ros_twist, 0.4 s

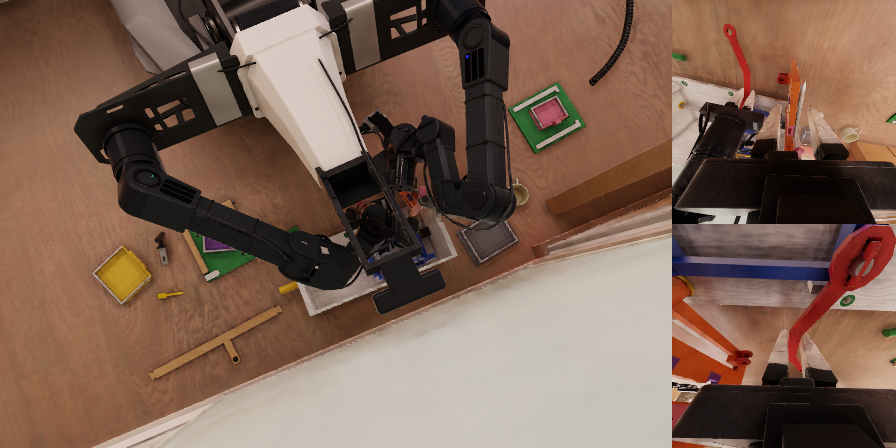R 136 50 55, -25 2 -97, -4 -100 -1, 14. L 79 150 171, 1 -1 -100, -17 99 -1, 31. Camera 328 -115 1494, -13 6 -99, 42 91 0

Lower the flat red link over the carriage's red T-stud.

right_twist: {linear: {x: -0.001, y: 0.000, z: -0.001}, angular: {x: 0.00, y: 0.00, z: 0.00}}
right_gripper: {position: 0.000}
left_twist: {linear: {x: 0.001, y: 0.000, z: -0.025}, angular: {x: 0.00, y: -0.01, z: 0.01}}
left_gripper: {position: 0.031}
